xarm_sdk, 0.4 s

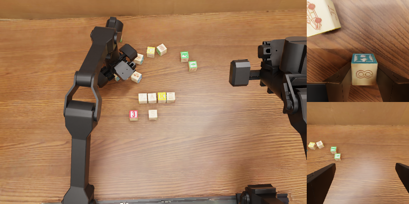R 354 -248 296, 74 1 -67, 2 -100 0, 86. L 479 168 20, 0 0 -100, -69 72 0, 27. Camera 18 39 904, 36 -1 -93, -4 -100 -1
right.set_servo_cartesian([353.7, -247.8, 296.4, 179.6, -48.0, 1.5])
right.set_gripper_position(850)
left.set_servo_cartesian([478.9, 167.7, 19.7, -179.9, 0.0, -136.4])
left.set_gripper_position(270)

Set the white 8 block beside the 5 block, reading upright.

right.set_servo_cartesian([353.7, -247.8, 296.2, 179.6, -48.0, 1.5])
left.set_servo_cartesian([478.9, 167.6, 37.9, -179.8, 0.1, -136.4])
left.set_gripper_position(214)
